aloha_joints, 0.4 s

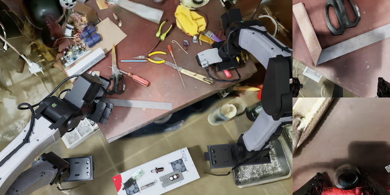R joints 3 111 71 -51 -4 -100, 338 -281 22, -1 7 -100, 98 21 1, 45. L joints -38 66 46 -48 -4 -7, 204 162 111, 32 -17 -93, -52 -86 -2, 86. Camera 8 17 898, 25 -2 -97, -9 -100 0
[-0.666, 1.160, 0.800, -0.846, -0.066, -0.117, 0.91, 0.046, 1.930, 1.240, -0.882, -0.071, -1.741, 0.48]

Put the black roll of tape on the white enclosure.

[-0.655, 1.148, 0.873, -1.080, 0.000, -0.011, 0.92, 0.052, 1.973, 1.271, -0.881, -0.063, -1.744, 0.47]
